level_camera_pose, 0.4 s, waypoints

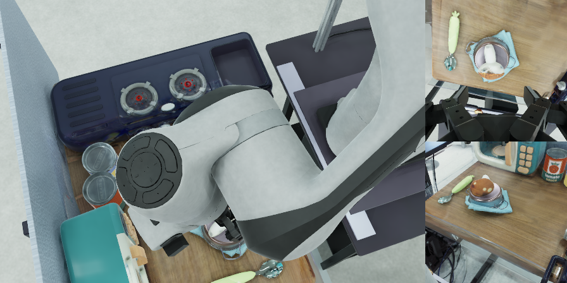R 15 675 194, 22 96 19, -57 -3 82, 78. Camera 847, 0 91 41, 100 0 0
R504669299522596519443497582078

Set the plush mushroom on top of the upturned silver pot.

R504668298525595518442500581078
